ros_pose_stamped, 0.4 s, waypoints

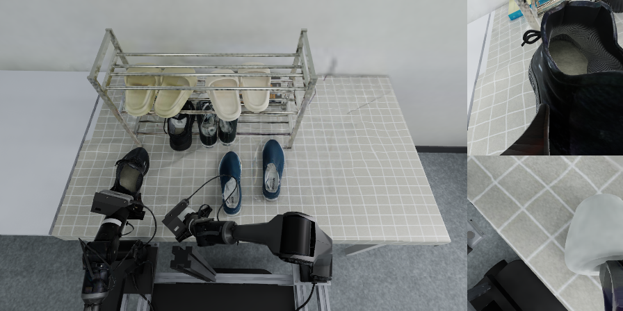R 119 124 55, 34 37 -86, 76 -65 2, 0. L 164 318 166, 87 13 -48, -9 -91 -40, 74. Camera -92 -38 930, 48 2 -88, 5 -100 0
right_pose: {position: {x: 0.1190, y: 0.1243, z: 0.0549}, orientation: {x: -0.876, y: -0.407, z: -0.240, w: 0.100}}
right_gripper: {position: 0.0001}
left_pose: {position: {x: 0.1641, y: 0.3179, z: 0.1664}, orientation: {x: -0.850, y: 0.141, z: -0.484, w: 0.155}}
left_gripper: {position: 0.0737}

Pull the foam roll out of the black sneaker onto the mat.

right_pose: {position: {x: 0.1192, y: 0.1241, z: 0.0414}, orientation: {x: -0.877, y: -0.403, z: -0.240, w: 0.102}}
right_gripper: {position: 0.0000}
left_pose: {position: {x: 0.1769, y: 0.3270, z: 0.1210}, orientation: {x: -0.884, y: -0.073, z: -0.459, w: 0.045}}
left_gripper: {position: 0.0343}
